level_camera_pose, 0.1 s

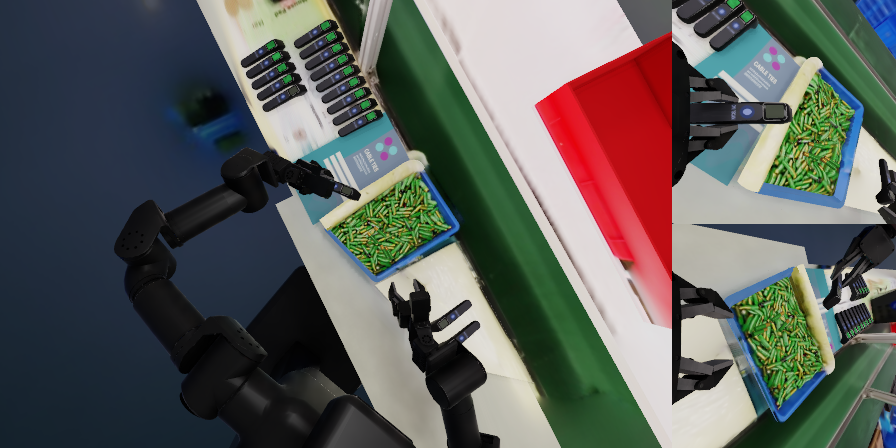R 192 1090 -120, -9 75 65, 99 1 13, 55. L -29 1102 172, 55 83 -4, -38 20 -90, 31. Camera 1215, 0 100 5, 100 0 0
R548773220491575565599501513055 L493775293555583496462520410031

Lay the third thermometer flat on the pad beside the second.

R545772224482575564596500527056 L498774286555583488451521416000
